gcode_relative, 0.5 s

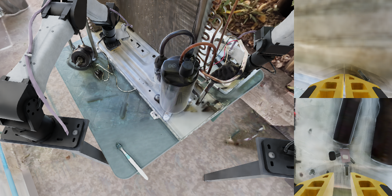R 410 -279 35, 19 26 -95, 79 -62 -1, 18. L 532 325 29, 22 22 -95, -72 -62 -31, 0. Camera -89 7 722, 44 12 -89, 13 -99 -7

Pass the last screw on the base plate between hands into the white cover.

T1 G91 G1 X0.0 Y0.0 Z0.0 A0.0 B0.0 C0.0 S18.9
T2 G91 G1 X3.3 Y-6.3 Z-0.1
